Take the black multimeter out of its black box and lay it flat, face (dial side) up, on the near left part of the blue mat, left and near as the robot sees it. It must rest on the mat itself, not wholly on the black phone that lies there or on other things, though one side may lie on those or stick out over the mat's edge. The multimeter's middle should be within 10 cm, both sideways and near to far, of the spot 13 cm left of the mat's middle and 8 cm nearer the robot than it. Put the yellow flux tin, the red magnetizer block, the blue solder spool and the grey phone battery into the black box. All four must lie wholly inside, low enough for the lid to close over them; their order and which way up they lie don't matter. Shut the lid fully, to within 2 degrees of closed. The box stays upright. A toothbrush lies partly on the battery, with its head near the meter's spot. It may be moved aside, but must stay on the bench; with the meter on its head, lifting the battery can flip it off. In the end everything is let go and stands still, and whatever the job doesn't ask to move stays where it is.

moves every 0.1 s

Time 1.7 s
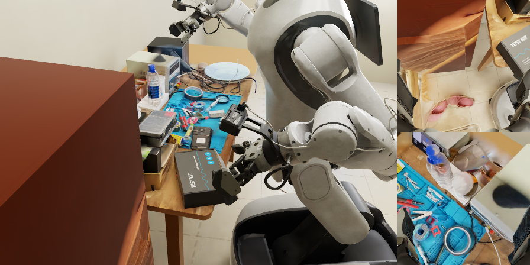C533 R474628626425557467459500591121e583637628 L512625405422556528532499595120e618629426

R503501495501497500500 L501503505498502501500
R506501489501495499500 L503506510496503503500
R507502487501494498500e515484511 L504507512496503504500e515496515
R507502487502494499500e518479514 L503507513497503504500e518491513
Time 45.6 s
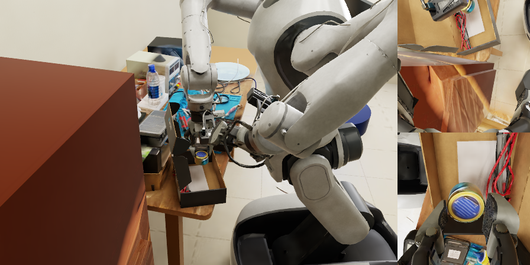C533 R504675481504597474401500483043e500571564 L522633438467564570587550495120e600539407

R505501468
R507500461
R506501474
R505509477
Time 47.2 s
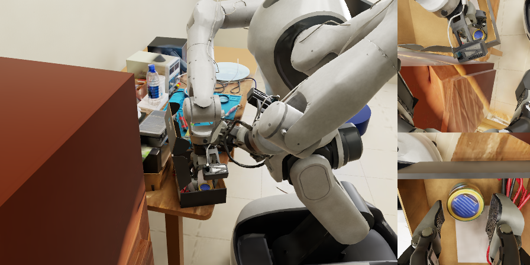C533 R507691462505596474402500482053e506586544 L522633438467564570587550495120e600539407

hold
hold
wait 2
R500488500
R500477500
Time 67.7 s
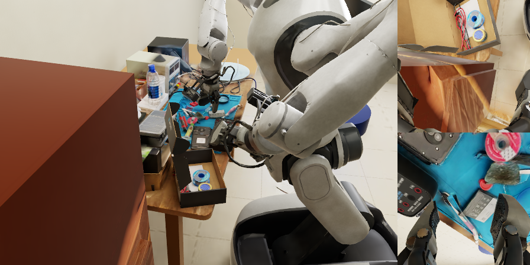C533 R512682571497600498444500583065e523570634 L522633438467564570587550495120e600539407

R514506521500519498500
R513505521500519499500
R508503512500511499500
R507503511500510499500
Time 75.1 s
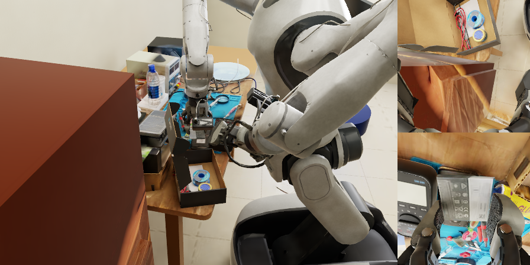C533 R500679521500600500400500493053e501562579 L522633438467564570587550495120e600539407

R503501468500493500490
R503500461499491500490
R503501475500494500490
R502501474500497500490
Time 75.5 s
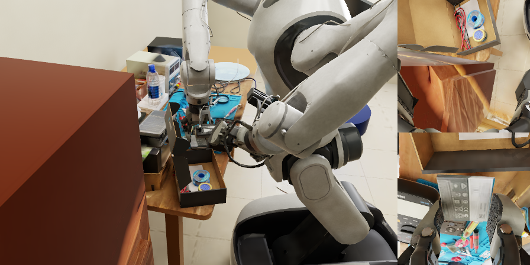C533 R501679510500600500401500485053e500565570 L522633438467564570587550495120e600539407

R502500468e500514479
R503500461499498500490e501516475
R503501474
R503510477
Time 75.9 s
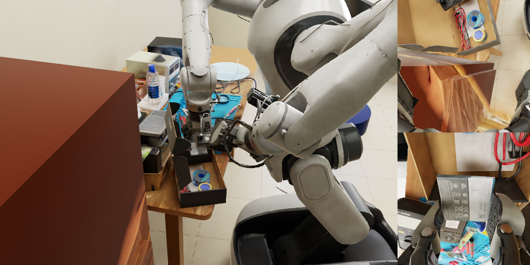C533 R501680498500600499401500483053e501569562 L522633438467564570587550495120e600539407

R502519474
R504517480
R503523492
R501532498
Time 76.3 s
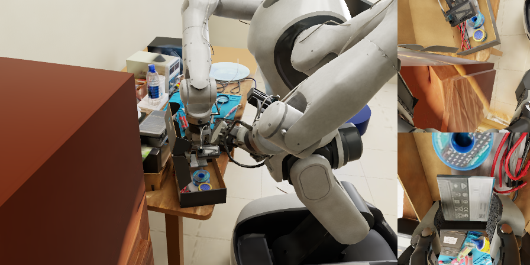C533 R501688492500600499401500483054e501576556 L522633438467564570587550495120e600539407

R502524501
R503514500
R503513500
R503512501
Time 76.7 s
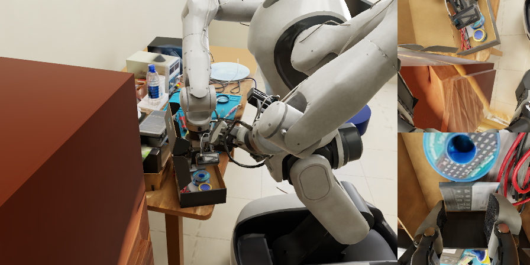C533 R501692492500600499401500483047e501580554 L522633438467564570587550495120e600539407

R502511501500499500489
R502510501500499500519
R502509501500499500519
R503508502501500500513
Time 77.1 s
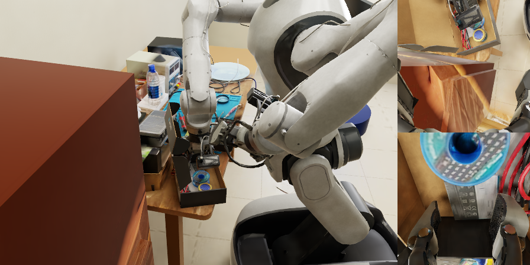C533 R501695492500600499402500482061e502581554 L522633438467564570587550495120e600539407

R502501500
hold
hold
hold
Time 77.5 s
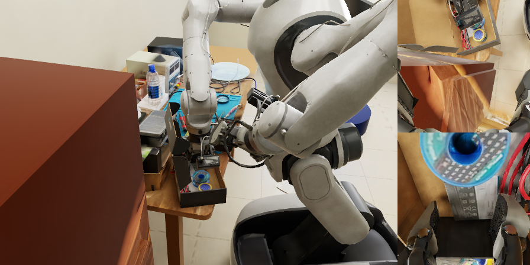C533 R501695492500600500402500482063e502581553 L522633438467564570587550495120e600539407

R501486499
R501471499
R498457498
R496452499
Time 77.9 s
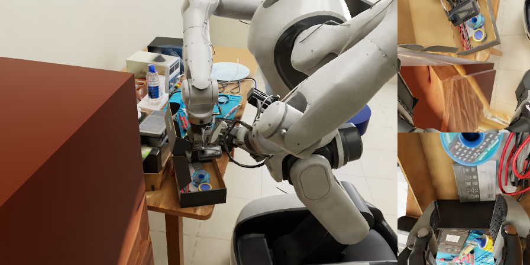C533 R502683492501600501402501482063e502574556 L522633438467564570587550495120e600539407

R496470499
R496489499
hold
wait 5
R500499515498500499500
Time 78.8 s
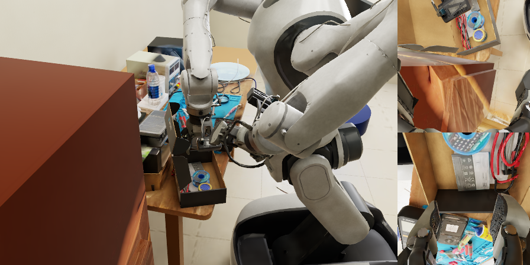C533 R502678493500600499402500482063e502569559 L522633438467564570587550495120e600539407

R499498530496500499500
R497498531497501500500
R497498531497501500500
R498499534497500499500
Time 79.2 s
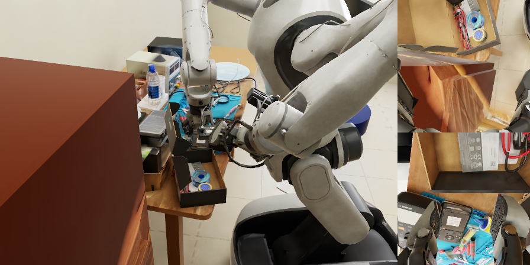C533 R502677504501600494402500482063e500566571 L522633438467564570587550495120e600539407

R497499539498501499500
R498499526
R498499526
R497500532499501500500
